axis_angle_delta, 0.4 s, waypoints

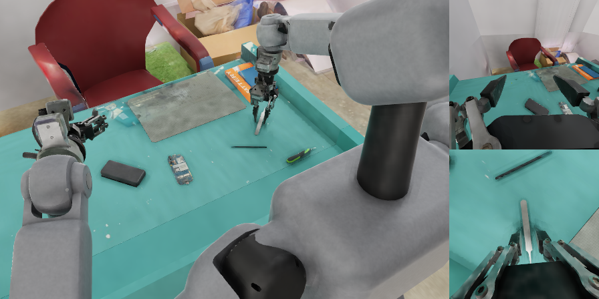R 583 -207 11, -11 14 -98, 74 67 1, 28. L 541 342 303, 93 -25 -28, -26 -97 1, 88. Camera -210 388 877, 61 -35 -71, -50 -87 0

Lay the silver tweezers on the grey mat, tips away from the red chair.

right position: -0.2 -0.2 -0.3; rotation: -1.00 -0.04 -0.06 1.0; gripper: 0.0
